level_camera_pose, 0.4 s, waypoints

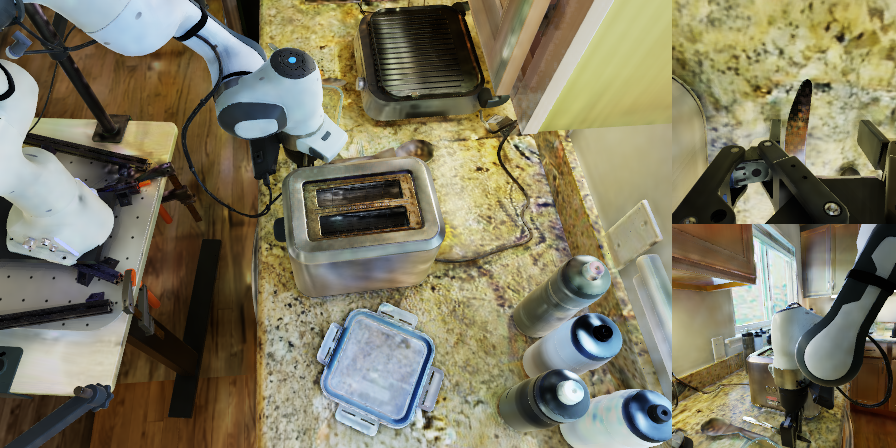R -68 873 560, 1 100 1, -18 -1 98, 65. Camera 883, -1 89 46, 100 1 0
R483718390501600501482499598065

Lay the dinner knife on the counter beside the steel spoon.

R485720390503600501483500598064
